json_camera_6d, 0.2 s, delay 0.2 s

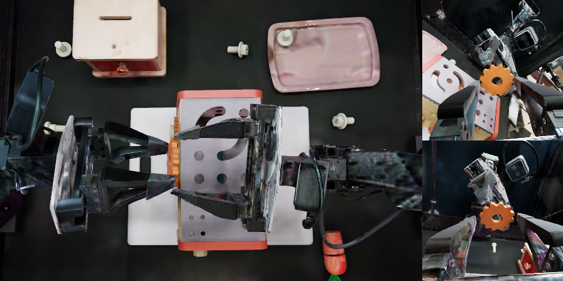R -33 29 406, -98 -4 -18, 7 -99 -14, 61. L -55 26 403, 98 -10 14, 17 62 -77, 49. Camera 698, -1 -12 -99
{"right": {"position": [-0.033, 0.029, 0.406], "rotation": [0.168, 0.150, -0.974, 0.066, -0.988, -0.141], "gripper": 0.061}, "left": {"position": [-0.055, 0.026, 0.403], "rotation": [0.016, -0.780, -0.625, 0.173, 0.618, -0.767], "gripper": 0.049}}

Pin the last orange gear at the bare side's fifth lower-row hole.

{"right": {"position": [-0.038, 0.027, 0.406], "rotation": [0.166, 0.148, -0.975, 0.066, -0.988, -0.139], "gripper": 0.061}, "left": {"position": [-0.055, 0.026, 0.403], "rotation": [0.014, -0.780, -0.625, 0.173, 0.618, -0.767], "gripper": 0.006}}
